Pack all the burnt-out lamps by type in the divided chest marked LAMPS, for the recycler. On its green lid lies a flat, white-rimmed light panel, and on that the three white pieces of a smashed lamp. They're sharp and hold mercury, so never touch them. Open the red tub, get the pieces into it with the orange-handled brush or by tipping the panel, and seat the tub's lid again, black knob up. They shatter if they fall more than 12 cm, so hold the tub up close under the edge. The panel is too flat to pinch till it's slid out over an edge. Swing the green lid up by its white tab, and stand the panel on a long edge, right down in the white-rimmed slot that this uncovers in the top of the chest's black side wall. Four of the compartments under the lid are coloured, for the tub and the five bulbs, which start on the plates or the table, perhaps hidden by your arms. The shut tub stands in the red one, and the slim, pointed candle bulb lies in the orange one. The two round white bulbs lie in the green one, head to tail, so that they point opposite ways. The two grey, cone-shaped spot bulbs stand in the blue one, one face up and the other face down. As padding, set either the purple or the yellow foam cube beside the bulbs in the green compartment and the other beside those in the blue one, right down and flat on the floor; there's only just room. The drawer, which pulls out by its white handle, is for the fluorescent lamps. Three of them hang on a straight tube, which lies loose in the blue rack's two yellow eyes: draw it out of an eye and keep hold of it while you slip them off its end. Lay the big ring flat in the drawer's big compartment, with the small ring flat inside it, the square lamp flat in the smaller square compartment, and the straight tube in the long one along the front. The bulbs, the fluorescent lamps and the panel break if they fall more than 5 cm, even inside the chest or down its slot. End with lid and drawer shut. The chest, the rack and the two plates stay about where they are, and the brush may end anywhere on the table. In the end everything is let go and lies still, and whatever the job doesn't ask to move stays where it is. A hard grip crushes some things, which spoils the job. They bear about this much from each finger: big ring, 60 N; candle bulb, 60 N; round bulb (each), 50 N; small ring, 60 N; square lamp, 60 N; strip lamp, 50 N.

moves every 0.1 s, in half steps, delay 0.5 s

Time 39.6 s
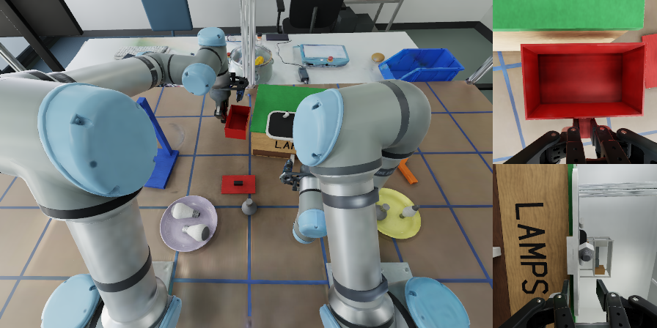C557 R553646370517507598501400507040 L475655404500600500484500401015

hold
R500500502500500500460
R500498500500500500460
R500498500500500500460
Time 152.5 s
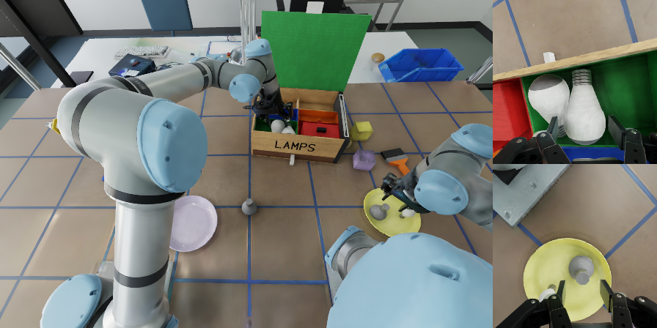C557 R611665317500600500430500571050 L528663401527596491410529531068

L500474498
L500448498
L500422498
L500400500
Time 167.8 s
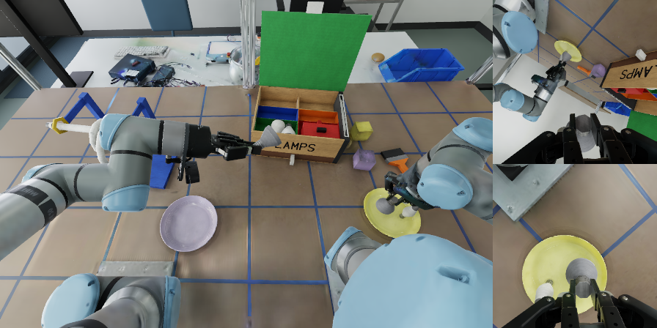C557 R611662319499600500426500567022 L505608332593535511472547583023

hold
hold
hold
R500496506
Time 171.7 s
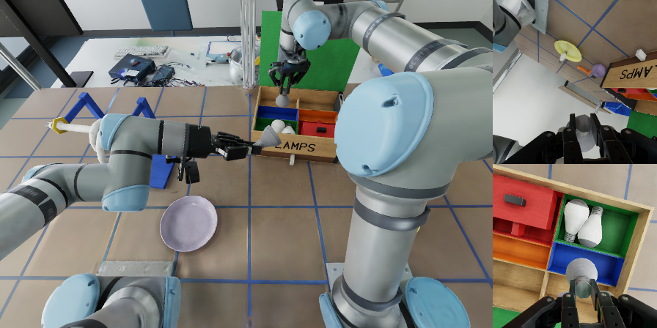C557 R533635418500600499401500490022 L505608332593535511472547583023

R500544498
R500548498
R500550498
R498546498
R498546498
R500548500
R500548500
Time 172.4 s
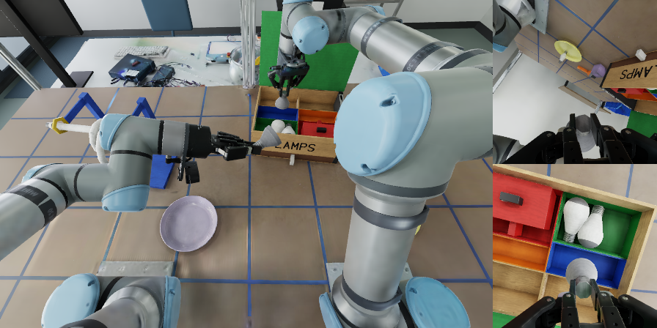C557 R533639418500600499400500490022 L505608332593535511472547583023

R500550500
R500550500
R500552500
R500548500
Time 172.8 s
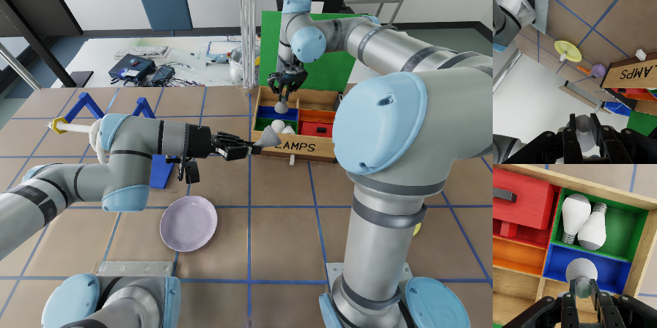C557 R533644417500600499400500490022 L505608332593535511472547583023

R500542498
R500536498
R500528498
R500522498
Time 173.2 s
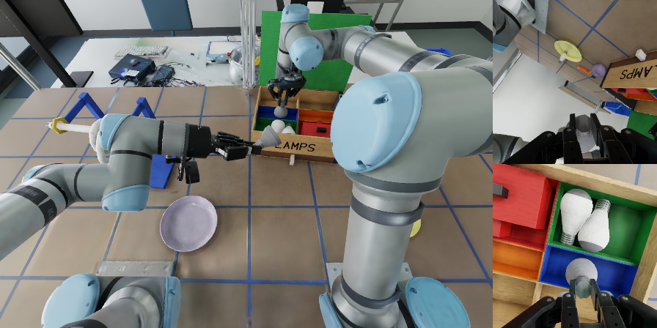C557 R533649418500600499400500490022 L505608332593535511472547583023

R500516500
R500510500
R500506500500500500518
R500504500500500500518
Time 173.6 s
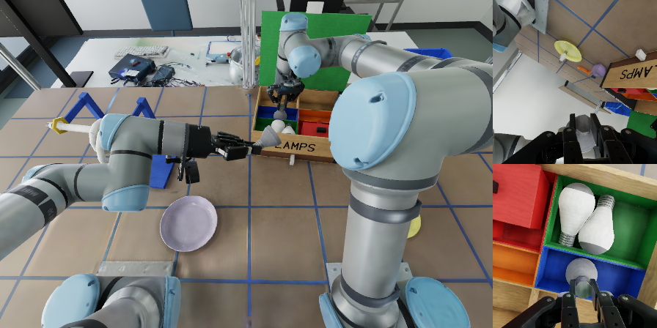C557 R533655418500600499400500490022 L505608332593535511472547583023

R502502500500500500518
R502502500500500500518
R502502500500500500512
R500500500
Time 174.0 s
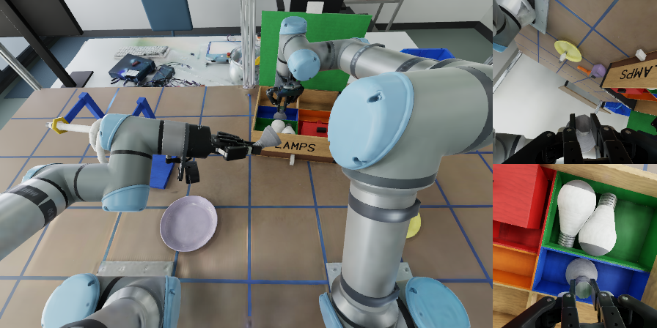C557 R533657418500600499400500490022 L505608332593535511472547583023

R500500500
hold
hold
hold
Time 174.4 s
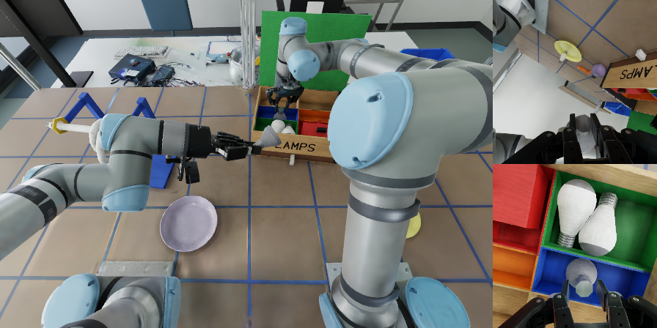C557 R533657418500600499400500490041 L505608332593535511472547583023

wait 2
R500462500
R500424500
R508396492496514504508
R516378484492528510508
R522376478488542514517
R528376472486552518517
R522406478488542514510
R516434484492530510509
R508460490496518506500
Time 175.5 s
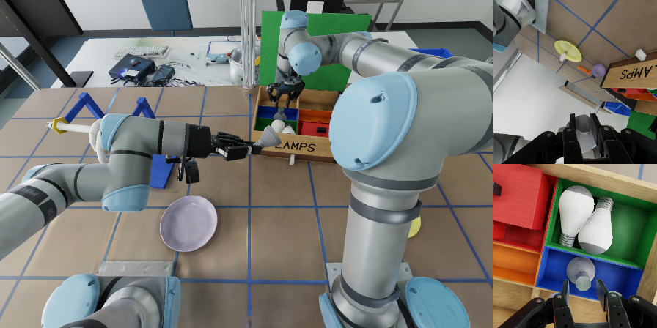C557 R533651417499600498400499491040 L505608332593535511472547583023

R504476496498508504500
R502486498
R500490500
R500492500
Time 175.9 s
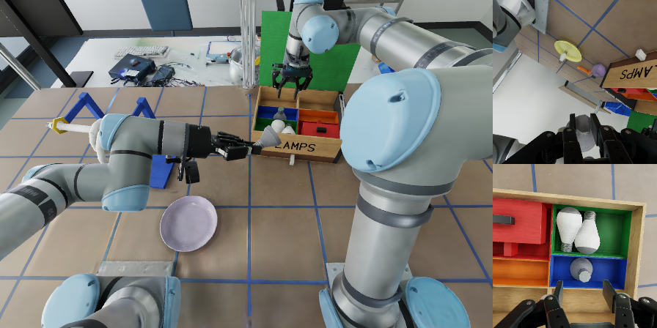C557 R536638414493600494401493510057 L505608332593535511472547583023

R500496500
hold
hold
hold
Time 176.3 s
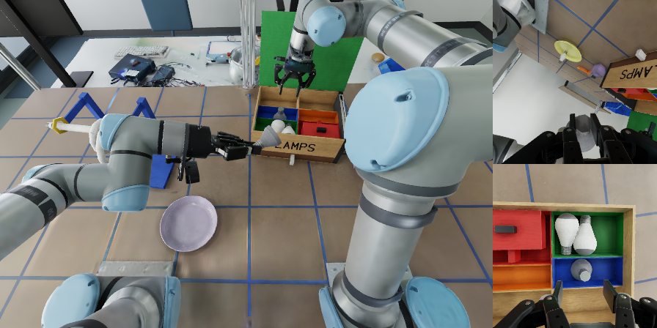C557 R536635413490599493402491515058 L505608332593535511472547583023

hold
R510504500500502500500
R542510497496508500500
R592520490492518500500
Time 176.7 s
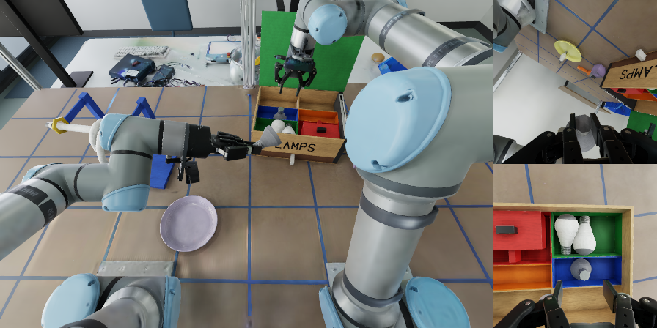C557 R536634413490599493402491515058 L505608332593535511472547583023

R652530479486530502500
R709542460482542504500
R761552437476556506500
R715542442480546506500
R739548418478554508500
R758554388476562512500
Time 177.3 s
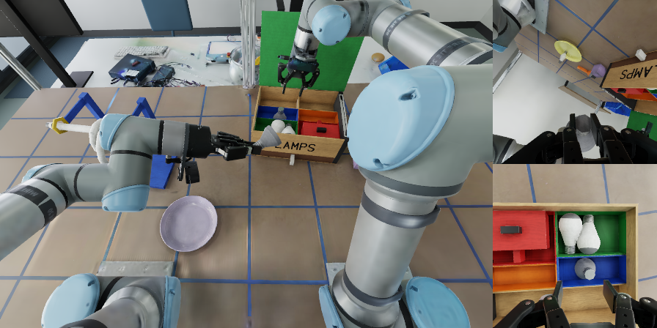C557 R541635413490599492402491518058 L505608332593535511472547583023

R708544402480552510500
R732552368478562514500
R666538395484546510500
R690546359480558514500
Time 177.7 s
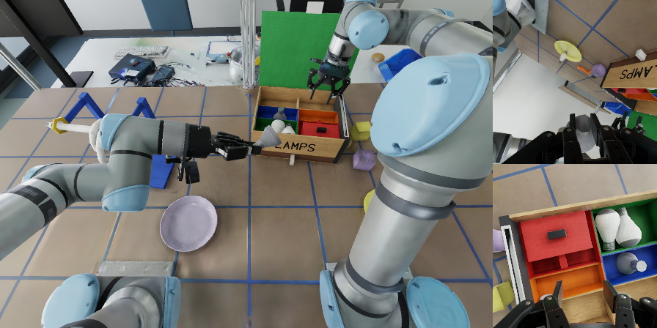C557 R568640408486598487408491537058 L505608332593535511472547583023

R701552321478568518500
R661542347480558516500
R667548313480568520500
R654550289478576524500
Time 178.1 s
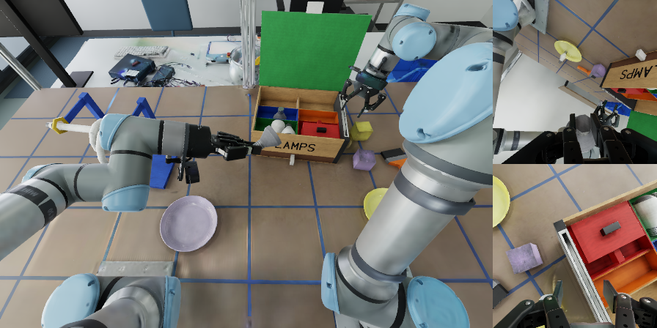C557 R593645398479596483417492556058 L505608332593535511472547583023

R617540328484562520500
R607542306484568524500
R588542296484572526500
R572544283485580530500
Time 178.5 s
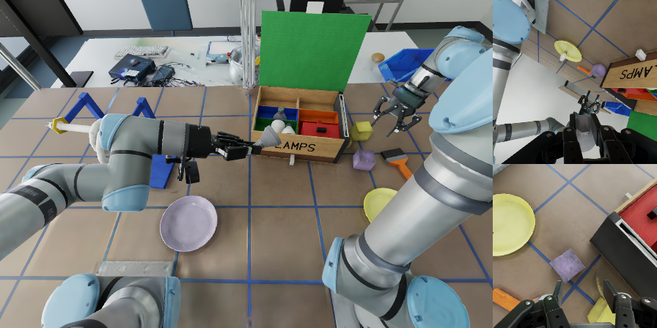C557 R616650380469593482434493575058 L505608332593535511472547583023

R554544283487582532500
R531540297489580532500
R511534324493574530500
R497528354494564526500
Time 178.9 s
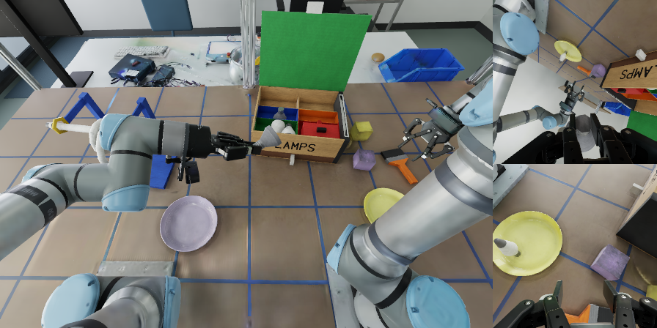C557 R635656356455588486461494592058 L505608332593535511472547583023

R490522388496552520500
R489516422498538516500
R491510452498524510500
R494506472498514506500
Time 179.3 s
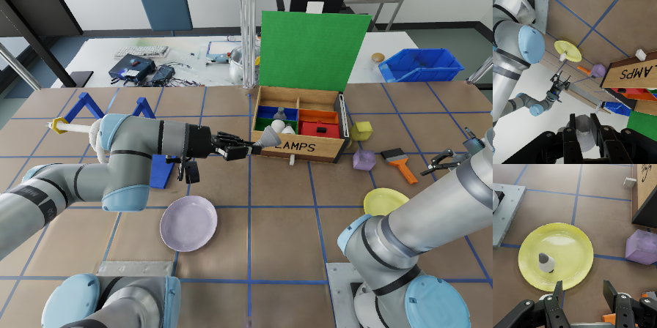C557 R643661330441581498493497600058 L505608332593535511472547583023

R496504486498508504500
R496502494
hold
hold
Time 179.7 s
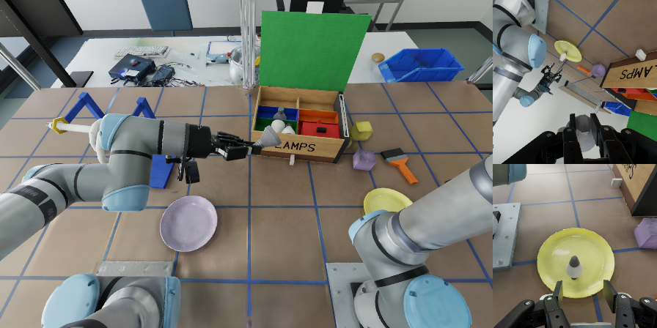C557 R642664315435576511516499599058 L505608332593535511472547583023

hold
hold
hold
hold
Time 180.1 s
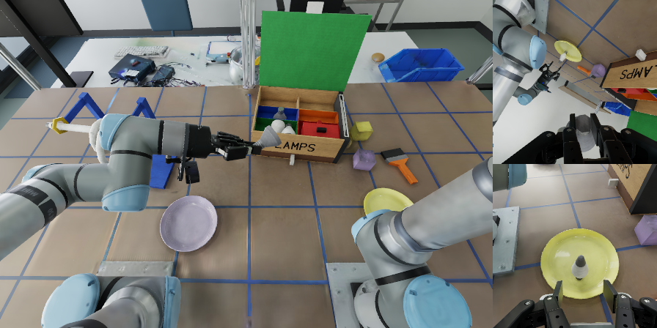C557 R642665313435574514521500598058 L505608332593535511472547583023

hold
R494508502
R486518502
R478528504
R478528504
R476530504
R476530504
R476530504
R478528504
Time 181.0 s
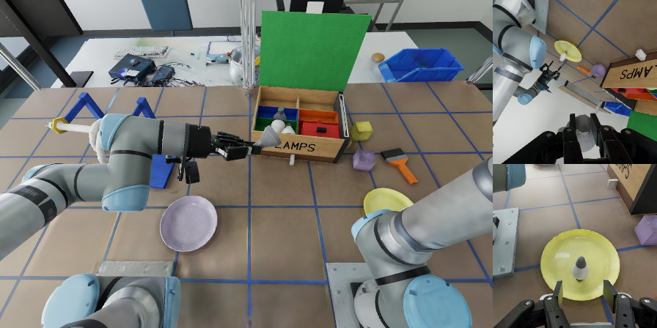C557 R641666313434574514521500598058 L505608332593535511472547583023

R478526504
R484520504
R486518504
R486516502
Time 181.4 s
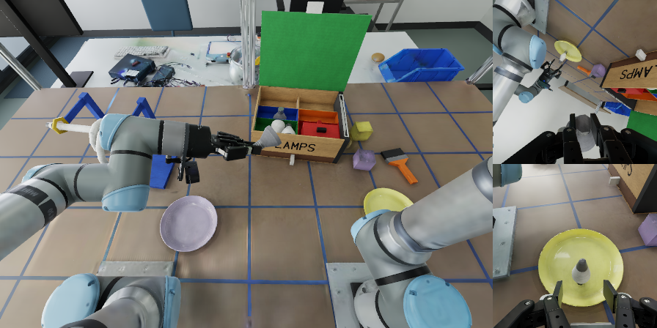C557 R638669313434574514521500598058 L505608332593535511472547583023

R486516502
R486516502
R488516502
R488514502
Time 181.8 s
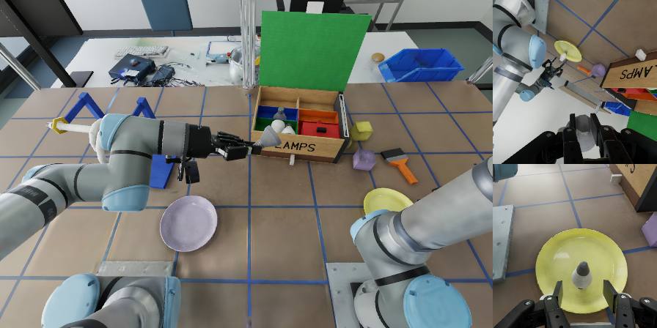C557 R636672314434574514521500598058 L505608332593535511472547583023

R490514502
R490512502
R492512502
R492510502
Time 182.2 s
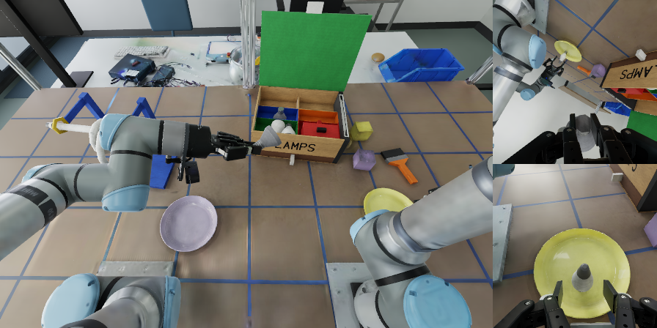C557 R634674314434574514521500598058 L505608332593535511472547583023

R494510502
R494508502
R494506502
R494506502
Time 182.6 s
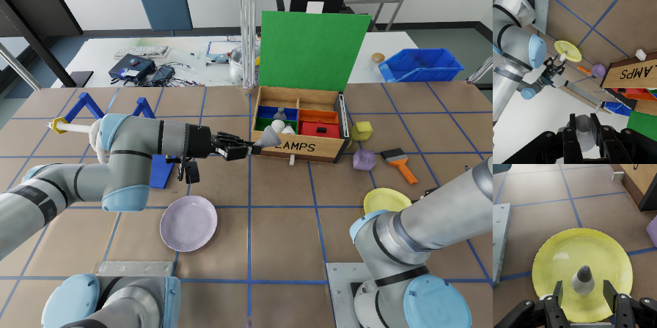C557 R633675314434574514521500598058 L505608332593535511472547583023

R494506502
R494506502
R496508502
R496508502
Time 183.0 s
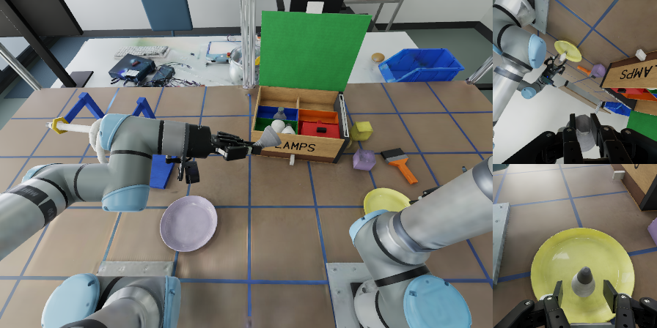C557 R632676314434574514521500598058 L505608332593535511472547583023

R496508502
R494508500
R494508500
R496506500
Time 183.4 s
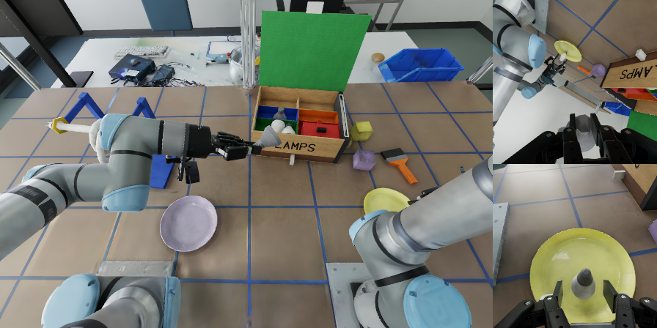C557 R631677315434574514521500598058 L505608332593535511472547583023

R496504500
hold
R498502500500500500460
R500502500500500500460
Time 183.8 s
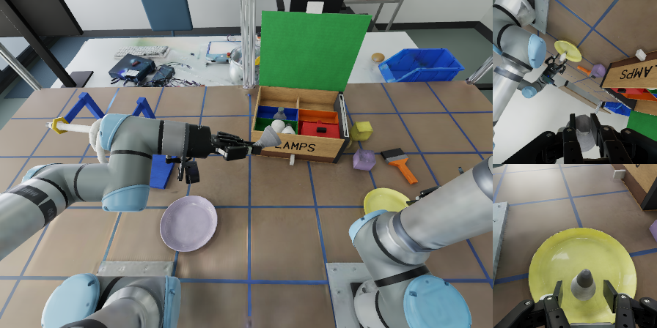C557 R631678315434574514521500598058 L505608332593535511472547583023

R500500502500500500460
hold
R500500500500500500460
R500500500502500500466
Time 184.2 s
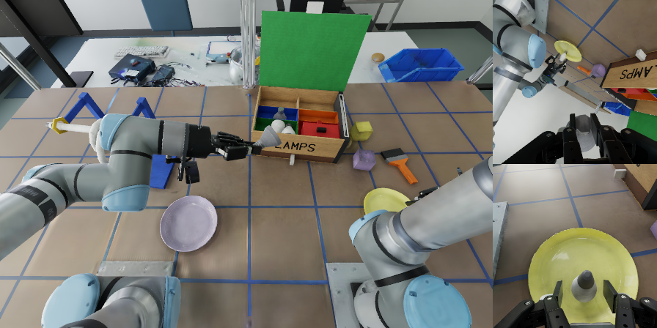C557 R630678315434574514521500598058 L505608332593535511472547583023

R502500500502500500466
R502500500502500500466
hold
hold
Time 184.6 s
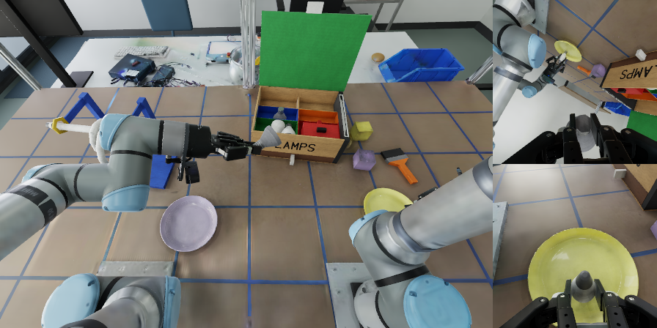C557 R630678315434574514521501598034 L505608332593535511472547583023

hold
hold
hold
hold
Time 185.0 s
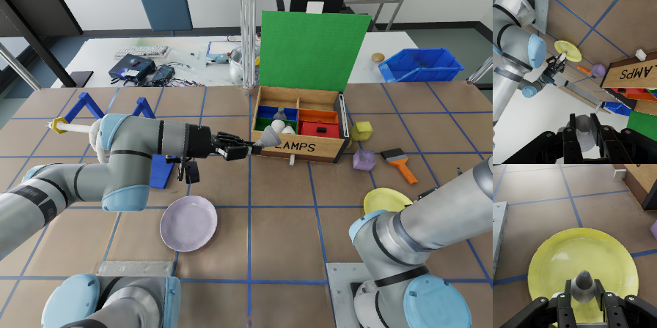C557 R630678315434574514521500598034 L505608332593535511472547583023

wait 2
R498496500498500496490
R498494500498500492490
R494492502496500480490
R490490502493500470490
R486492502491500456490
R484494502489500448490
R482498502487500440490
R482502502487500438490
R482504504485500436490
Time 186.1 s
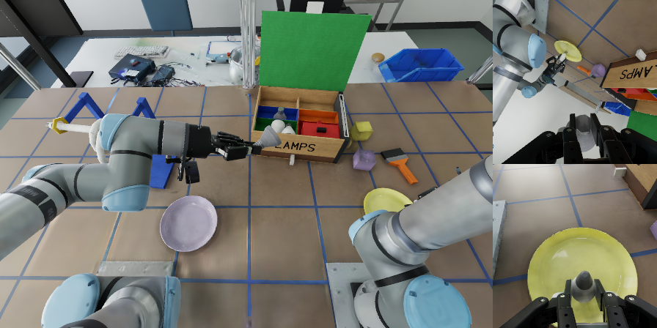C557 R630678315437576514521500598034 L505608332593535511472547583023

R484504504487500434490
R484506504487500434490
R484506504487500434490
R486508502487500434490
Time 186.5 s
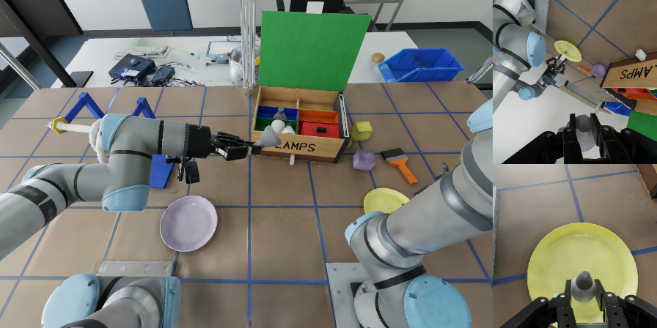C557 R628677315453588510521500598034 L505608332593535511472547583023

R486510502487500434490
R488510502487500434490
R488510502487500434490
R490512502487500434490
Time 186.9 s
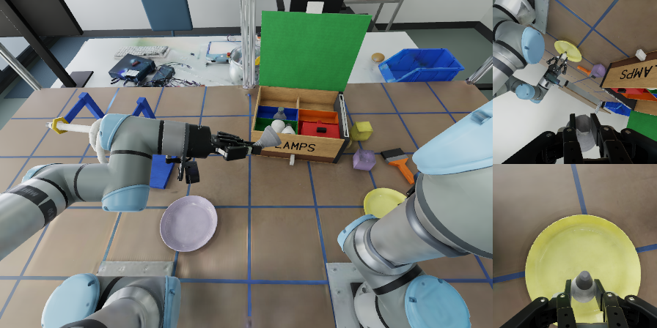C557 R626678316478598504521500598034 L505608332593535511472547583023

R492514502489500434490
R492516502489500436490
R494518502489500438490
R494518502491500444490
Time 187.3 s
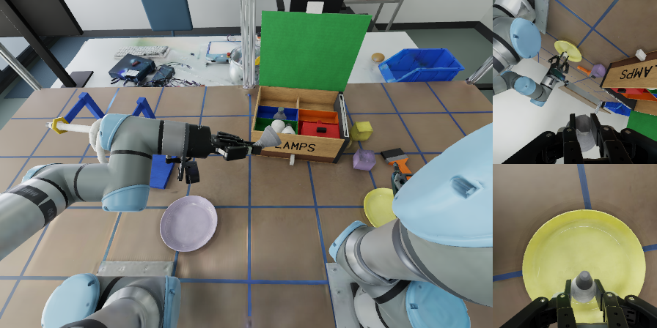C557 R624680316505600498521501598034 L505608332593535511472547583023

R496516502491500448490
R498514502493500458490
R498512502495500468490
R500508502496500480490
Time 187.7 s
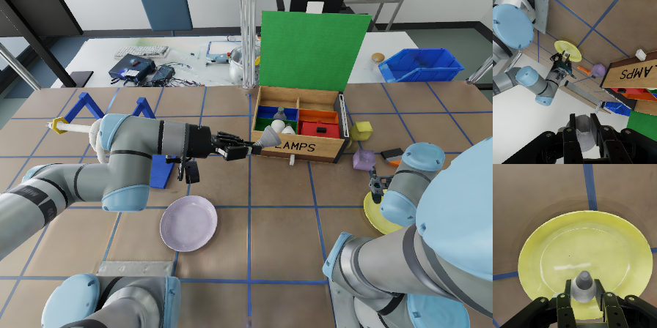C557 R623682316532595492521501598034 L505608332593535511472547583023

R500504500498500488490
R500502500498500494514
R500500502500500496514
R500500502500500498514
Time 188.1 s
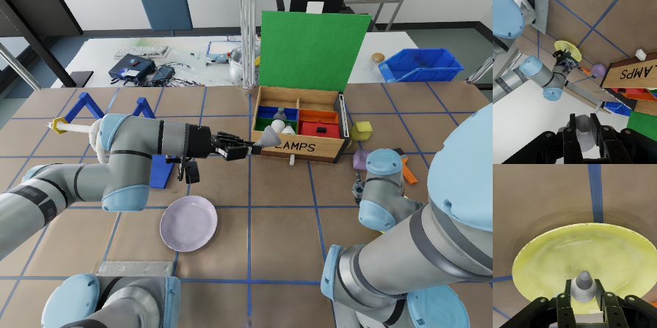C557 R622684316551585489521500598034 L505608332593535511472547583023

R502500502500500498514
R502498502500500500512
R502498500
hold
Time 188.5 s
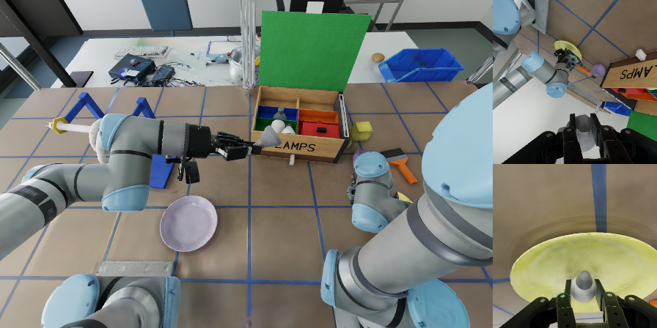C557 R622685316556582488521500598034 L505608332593535511472547583023

hold
hold
hold
hold
